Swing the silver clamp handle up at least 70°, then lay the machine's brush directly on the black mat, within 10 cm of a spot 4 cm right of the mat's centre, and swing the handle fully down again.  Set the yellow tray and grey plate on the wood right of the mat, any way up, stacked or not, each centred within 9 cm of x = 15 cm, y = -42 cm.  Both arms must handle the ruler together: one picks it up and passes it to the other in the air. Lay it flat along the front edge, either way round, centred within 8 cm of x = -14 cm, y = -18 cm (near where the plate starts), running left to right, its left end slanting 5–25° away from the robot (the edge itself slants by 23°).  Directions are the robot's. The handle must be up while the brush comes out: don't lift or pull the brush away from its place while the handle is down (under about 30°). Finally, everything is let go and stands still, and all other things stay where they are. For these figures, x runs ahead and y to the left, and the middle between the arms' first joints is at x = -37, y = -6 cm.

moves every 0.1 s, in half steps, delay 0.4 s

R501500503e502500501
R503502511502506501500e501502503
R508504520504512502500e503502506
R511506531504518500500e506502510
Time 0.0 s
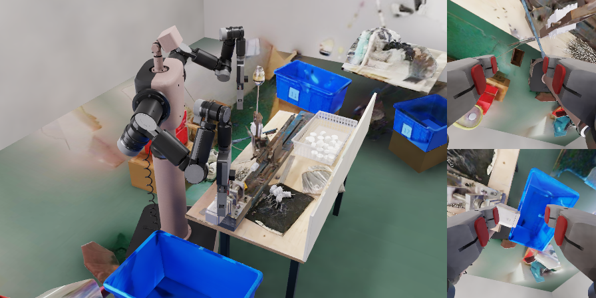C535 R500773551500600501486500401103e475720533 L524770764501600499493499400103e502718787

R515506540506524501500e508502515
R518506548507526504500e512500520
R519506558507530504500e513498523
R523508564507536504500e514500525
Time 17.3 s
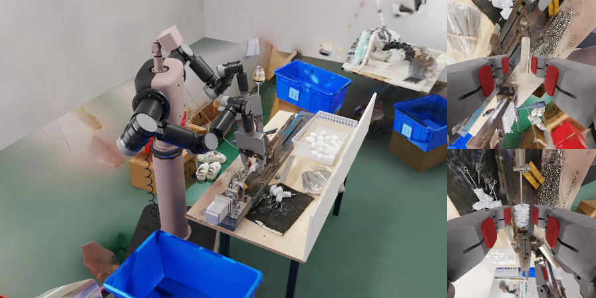C535 R540803649515596523415500553054e484721584 L540791690520597484402518488049e500731747

hold
hold
L500500500500500500507
hold
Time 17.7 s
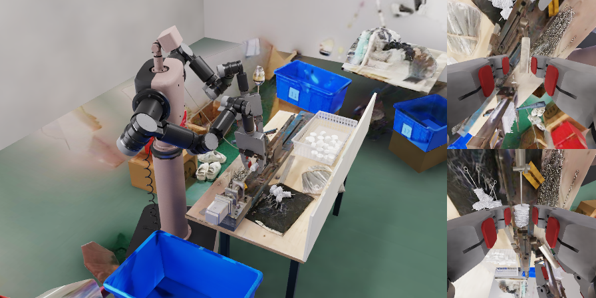C535 R540803649515596523415500553054e484721584 L540791690520597484402518488053e500731747

hold
hold
hold
L499502502500500500506
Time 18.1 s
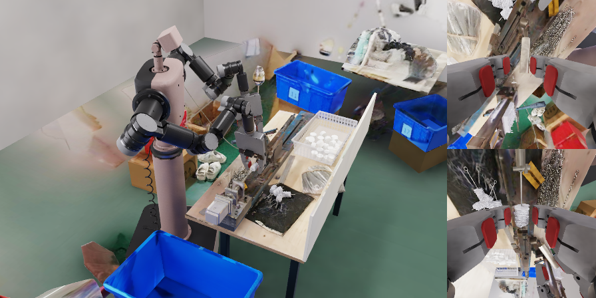C535 R540803649515596523415500553054e484721584 L540791690520597484402518488056e500731747

L500500500
L500500500500500500505
hold
hold
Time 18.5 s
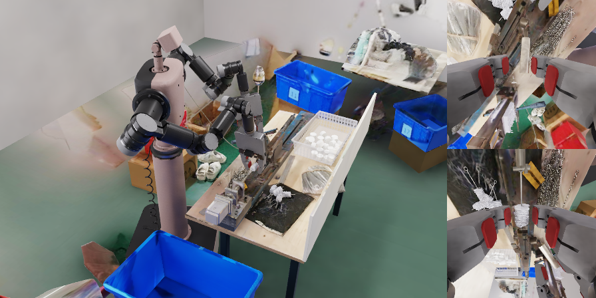C535 R540803649515596523415500553054e484721584 L541791690520597483402518488050e500731747

L500500500500500500505
hold
L500500500500500500505
hold
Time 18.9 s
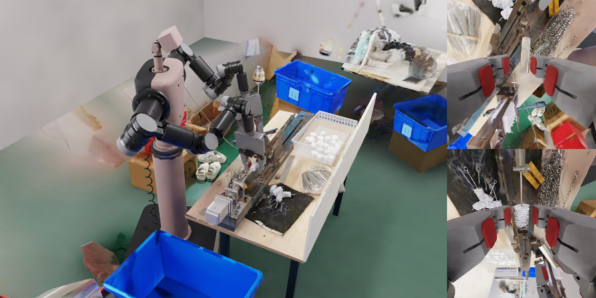C535 R540803649515596523415500553054e484721584 L541791690520597484402518488055e500731747

hold
hold
hold
L500500500500500500507
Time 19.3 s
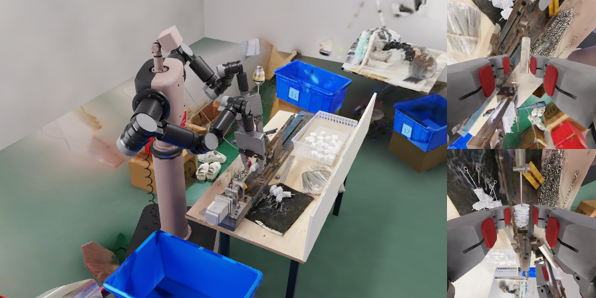C535 R540803649515596523415500553054e484721584 L541791690520597484402518488055e500731747

hold
hold
hold
hold
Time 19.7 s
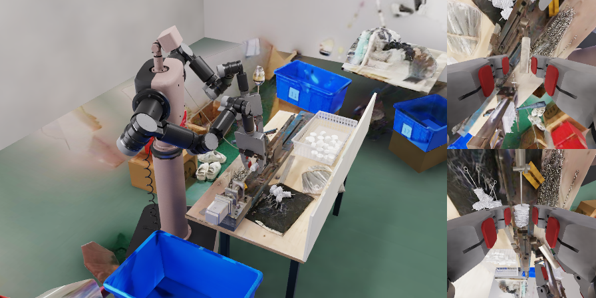C535 R540803649515596523415500553054e484721584 L541791690520597484402518488050e500731747

L500500500500500500505
hold
L500500500500500500506
hold
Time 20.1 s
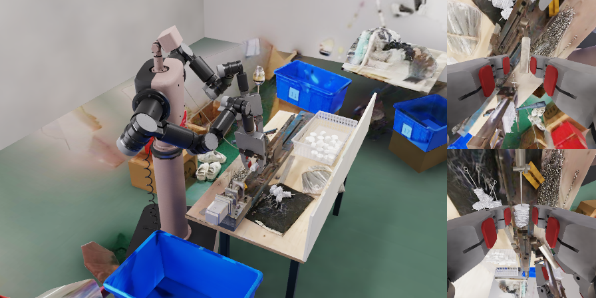C535 R540803649515596523415500553054e484721584 L541791690520597484402518488056e500731747

hold
hold
hold
L500500500500500500507
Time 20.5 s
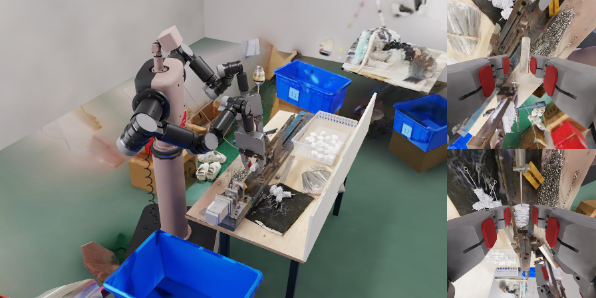C535 R540803649515596523415500553054e484721584 L541791690520597484402518488054e500731747

hold
hold
hold
hold
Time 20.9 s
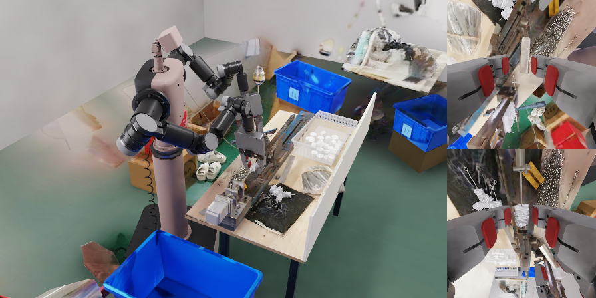C535 R540803649515596523415500553054e484721584 L541791690520597484402518488050e500731747

R500500500500500500480 L500500500500500500505
R497500501499500502480
R497500501500500500485 L500500500500500500505
R499498502500500500484
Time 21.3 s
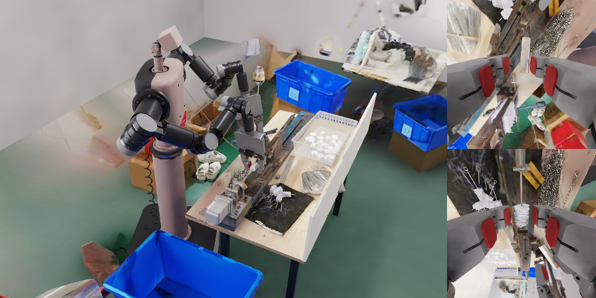C535 R540803649515596523415500553054e484721584 L541791690520597484402518488056e500731747

hold
hold
hold
L500500500500500500507
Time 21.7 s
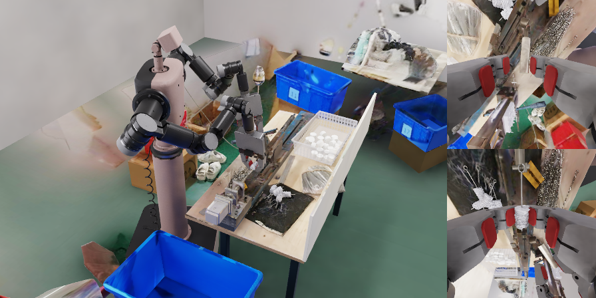C535 R539803648514596523415500553018e484721584 L541791690520597484402518488053e500731747

hold
hold
R503482499
R504464497
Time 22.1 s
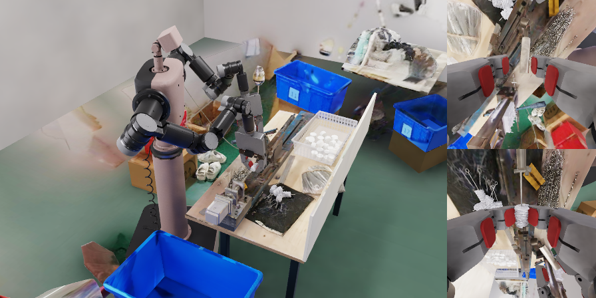C535 R540803648514596522415500553019e484720584 L541791690520597484402518488051e500731747

R517448489 L500500500500500500506
R531438480
R548430469
R558426463
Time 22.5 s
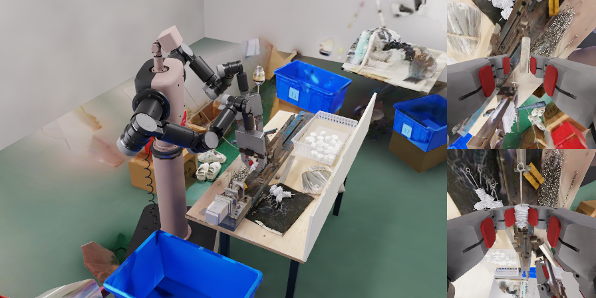C535 R540799648514596522415500553019e484717585 L541791690520597484402518488056e500731747

R535454476
R507484495e501480498
hold
L500500500500500500506
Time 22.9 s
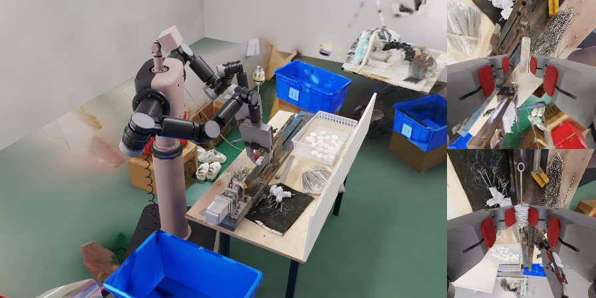C535 R549786641514597522415500553019e485705586 L541791690520597484402518488053e500731747

hold
hold
hold
hold
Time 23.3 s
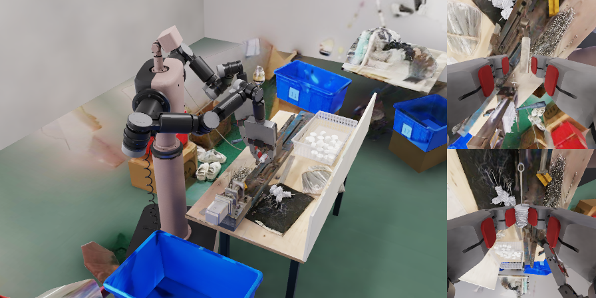C535 R549784641514596522415500553019e485698587 L541791690520597484402518488051e500731747

L500500500500500500506
hold
hold
hold
